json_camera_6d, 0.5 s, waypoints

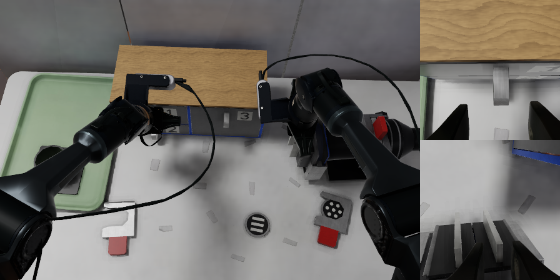R 185 -26 926, 1 29 96, -4 -96 29, 18. L -140 -46 929, 2 -6 100, 100 4 -2, 40. Camera 956, 0 -45 -90
{"right": {"position": [0.185, -0.026, 0.926], "rotation": [-0.999, 0.040, -0.004, -0.039, -0.957, 0.288], "gripper": 0.018}, "left": {"position": [-0.140, -0.046, 0.929], "rotation": [0.038, -0.998, -0.056, 0.999, 0.039, -0.018], "gripper": 0.040}}

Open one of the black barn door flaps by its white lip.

{"right": {"position": [0.182, -0.022, 0.948], "rotation": [-0.999, 0.036, -0.003, -0.035, -0.958, 0.284], "gripper": 0.019}, "left": {"position": [-0.140, -0.045, 0.929], "rotation": [0.026, -0.998, -0.058, 1.000, 0.027, -0.015], "gripper": 0.040}}
